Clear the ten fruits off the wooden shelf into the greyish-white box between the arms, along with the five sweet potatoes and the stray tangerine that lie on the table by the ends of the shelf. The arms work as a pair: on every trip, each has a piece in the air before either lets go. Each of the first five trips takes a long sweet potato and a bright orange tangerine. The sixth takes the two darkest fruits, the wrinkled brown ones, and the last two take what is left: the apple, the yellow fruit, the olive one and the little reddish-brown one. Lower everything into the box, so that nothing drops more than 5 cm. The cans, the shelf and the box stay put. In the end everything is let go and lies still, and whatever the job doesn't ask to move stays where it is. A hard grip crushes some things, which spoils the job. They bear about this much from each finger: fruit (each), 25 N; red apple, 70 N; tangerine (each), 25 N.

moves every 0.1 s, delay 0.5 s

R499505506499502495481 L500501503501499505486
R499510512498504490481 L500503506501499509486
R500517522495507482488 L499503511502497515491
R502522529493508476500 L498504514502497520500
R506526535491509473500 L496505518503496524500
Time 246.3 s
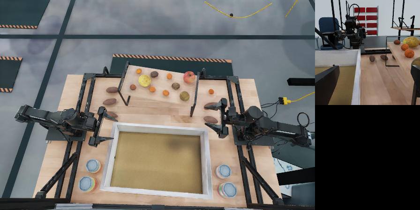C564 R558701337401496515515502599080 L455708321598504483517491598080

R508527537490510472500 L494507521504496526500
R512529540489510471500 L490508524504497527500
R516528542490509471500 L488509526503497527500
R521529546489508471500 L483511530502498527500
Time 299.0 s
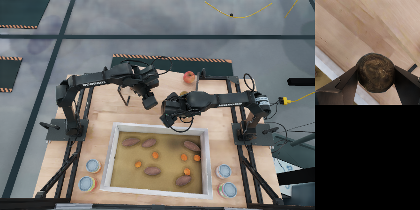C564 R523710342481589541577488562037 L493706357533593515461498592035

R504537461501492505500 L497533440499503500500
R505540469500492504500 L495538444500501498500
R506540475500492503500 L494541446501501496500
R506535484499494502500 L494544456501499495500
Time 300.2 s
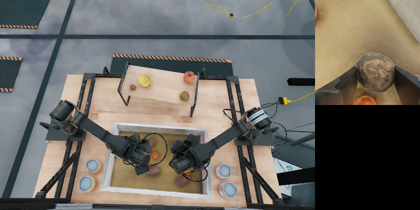C564 R528746308468586540561486578037 L487745298540591512469501595035

L500502500
hold
hold
hold
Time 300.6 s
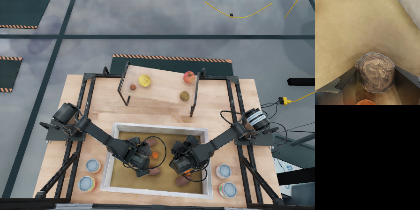C564 R529749308467586540560486578037 L488750297540591513469501595035

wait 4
R500499500500500500540 L500500501500500499523
R500498499500500500540 L500500500500500499523
R500488498500500500533 L499501500500500500516
R500477497500500499513
R498459503499499496500
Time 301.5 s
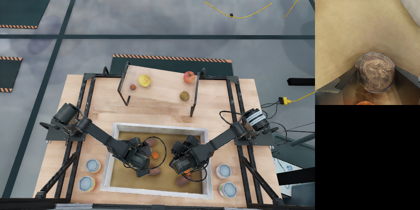C564 R529750308467586540560486579037 L488751297540591513469501595035

R497446510498499492500
R497440524498499490500 L498488501
R499443534498498488500 L497476502500500502500
R501450547497499488500 L496460514500501506500
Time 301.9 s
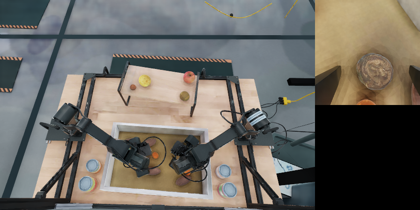C564 R528745307467586540560486579078 L488751297540591513468501595057

R503457554497499489500 L495451526500502510500
R507466560496499490500 L494451541500503512500
R508471562496498491500 L493456551500503513500
R511477563495497493500 L491463558500504512500
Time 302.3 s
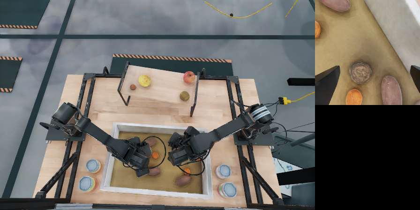C564 R527724316479590537557480580078 L487746297540591513469501595057

R513480564495497495500 L489467560500504510500
R517481563495495497500 L487472561499505507500
R519480563495494499500 L486473563499506506500
R521482562494493502500 L486478557499507504500
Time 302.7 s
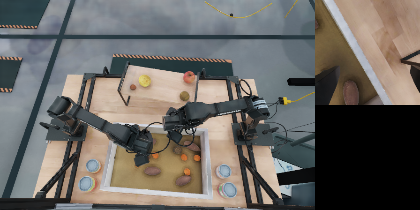C564 R529709339492595531553477582078 L485728312525596512471496596057

R523483562494492504500 L486481552499506502500
R522491559494492506500 L491487535498505500500
R521499556495492507500 L495491522499503499500
R515507540496494505500 L497496508
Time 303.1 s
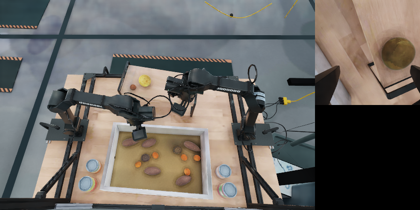C564 R535701364495597523547482586078 L481716337515598509478494597057

R508510526496496503500 L499498503
R503508511497498501500
R500502504
hold
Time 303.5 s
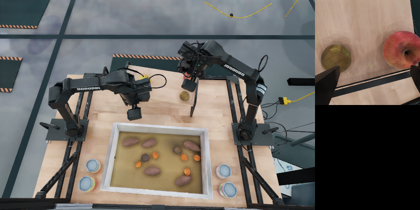C564 R545697389486598513539494592078 L477710353514599506485496599057

hold
hold
hold
R500506502 L497497512499502500500
